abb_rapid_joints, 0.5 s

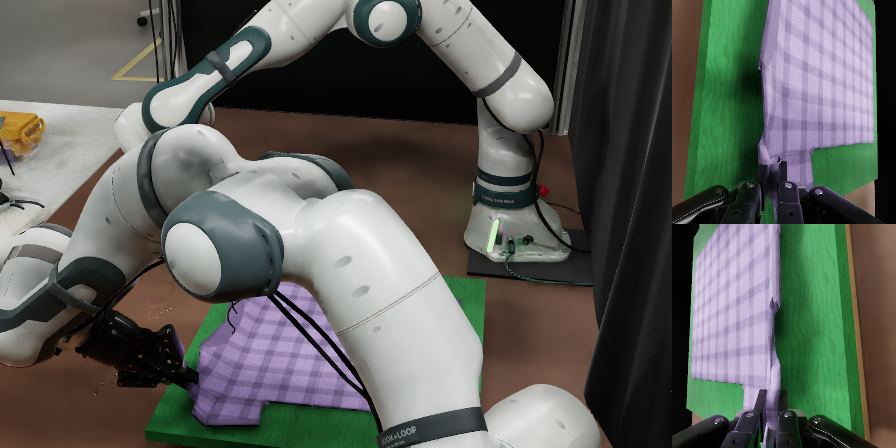R joints 18 45 7 -83 27 88 -68, 446 -182 112, -72 25 -64, 66 -2 -75, 12. L joints -31 43 8 -85 -37 87 69, 442 167 115, -71 -28 -65, -67 -5 74, 11. Camera 37 1113 923, 17 -86 -48, -98 -19 0
T_ROB_R: MoveAbsJ [17.5,44.6,6.6,-83.2,27.2,88.3,-67.9], vmax, fine, tool0;
T_ROB_R: g_MoveTo 11.7;
T_ROB_L: MoveAbsJ [-31.0,42.8,7.8,-85.3,-36.7,87.5,69.3], vmax, fine, tool0;
T_ROB_L: g_MoveTo 11.3;

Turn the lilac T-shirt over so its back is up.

T_ROB_R: MoveAbsJ [17.5,44.4,6.6,-83.0,27.3,87.9,-67.9], vmax, fine, tool0;
T_ROB_R: g_MoveTo 0.0;
T_ROB_L: MoveAbsJ [-31.0,42.8,7.8,-85.3,-36.7,87.5,69.2], vmax, fine, tool0;
T_ROB_L: g_MoveTo 0.0;
